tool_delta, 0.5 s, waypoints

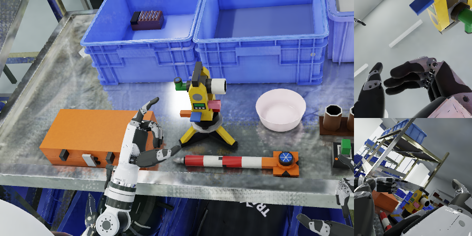R 127 539 311, -79 -44 42, 61 -58 53, 100, tips 14 71 188, 16 192 197, -3 112 149, -21 118 147, -39 122 154. L -130 556 503, 75 -65 -9, -27 -43 86, 95, tips 71 76 182, 61 198 183, 66 116 142, 83 113 134, 100 129 128. Camera 721, -14 72 67, 98 19 0

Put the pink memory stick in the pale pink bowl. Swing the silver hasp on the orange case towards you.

R421516558519486532490t500502501i500497501 L474501464543526521500
